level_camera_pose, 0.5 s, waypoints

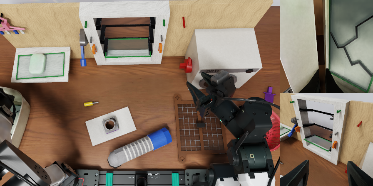R 161 612 251, -54 20 82, 83 0 55, 48. L -514 822 183, -59 80 9, 79 60 -11, 5. Camera 914, 0 94 33, 100 0 0
R540653313446520582583500555048 L371705296441580509579560489005

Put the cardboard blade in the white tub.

R540653313446520582583500555047 L371706296441580510579560489043
